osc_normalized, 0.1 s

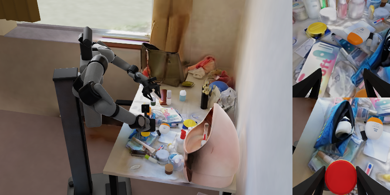R 270 -197 174, 7 70 -71, 99 -11 -1, 43. L 384 145 122, 39 -81 -44, -90 -43 0, 61. Camera 97 -1530 1287, 11 82 -56, 99 -13 0

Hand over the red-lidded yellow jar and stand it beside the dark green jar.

[0.022, 0.032, 0.006, -0.003, 0.003, -0.001, 0.28, 0.005, -0.029, 0.014, -0.008, -0.004, -0.028, -0.37]
